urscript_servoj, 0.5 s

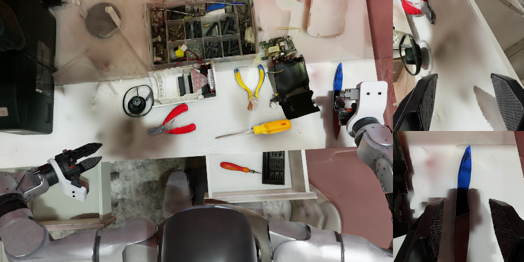R joints 66 -95 -68 -15 107 36 -14, 272 -332 69, 69 -12 -71, -7 -99 10, 41. L joints -34 105 -57 33 48 -84 41, 185 275 34, 39 -69 -61, -54 36 -76, 50. Camera 151 -6 703, 11 5 -99, -6 -100 -5
servoj([1.1516, -1.6623, -1.1888, -0.2619, 1.8608, 0.6358, -0.2358]) # right
rq_move(128) # right
servoj([-0.5996, 1.8379, -1.0036, 0.5764, 0.8403, -1.4662, 0.7204]) # left
rq_move(101) # left

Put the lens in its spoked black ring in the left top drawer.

rq_move(130) # right
servoj([-0.7252, 1.7679, -0.9578, 0.4876, 0.5088, -1.3301, 0.3575]) # left
rq_move(102) # left
